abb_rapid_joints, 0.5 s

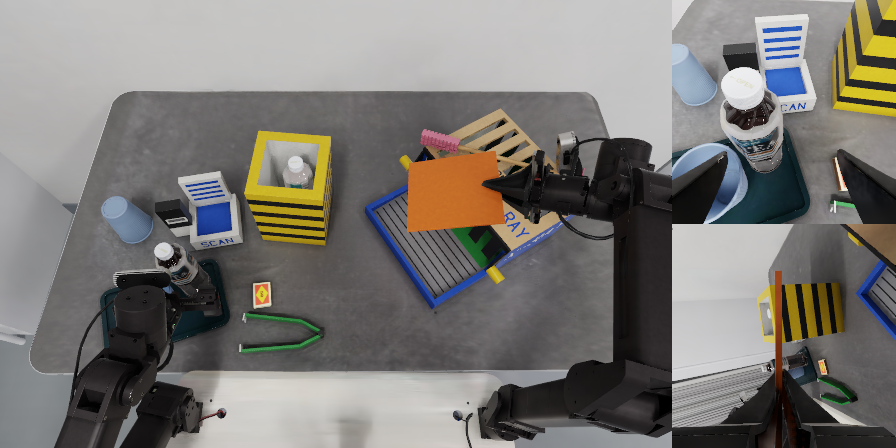R joints -15 89 92 -70 -67 22, 349 -237 321, 39 84 -38, -17 -34 -93, 4. L joints -12 30 36 -45 -11 -10, 217 290 183, 75 5 -66, 7 -100 1, 88. Camera 2 8 893, 43 1 -90, 2 -100 0
T_ROB_R: MoveAbsJ [-15.1,88.7,91.5,-70.5,-66.7,21.8], vmax, fine, tool0;
T_ROB_R: g_MoveTo 3.9;
T_ROB_L: MoveAbsJ [-11.7,29.7,36.1,-45.4,-11.3,-9.9], vmax, fine, tool0;
T_ROB_L: g_MoveTo 87.6;

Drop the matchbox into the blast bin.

T_ROB_R: g_MoveTo 0.0;
T_ROB_L: MoveAbsJ [-29.6,52.6,48.4,-54.2,-19.9,-30.1], vmax, fine, tool0;
T_ROB_L: g_MoveTo 88.1;
